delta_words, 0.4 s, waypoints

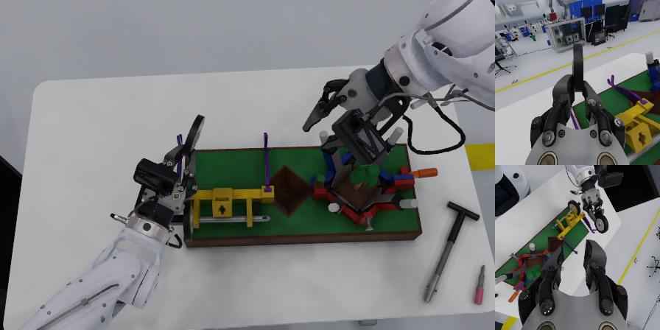R 105 655 333, -69 69 -21, -64 -45 62, 33. L -109 818 376, 39 -6 92, 91 17 -38, 13. Camera 1019, 0 92 39, 100 0 0

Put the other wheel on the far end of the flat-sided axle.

R left 1 near 1 tipaway 0 open 1 L right 44 up 27 near 21 tipaway 7 cw 9 tipleft 2 close 13
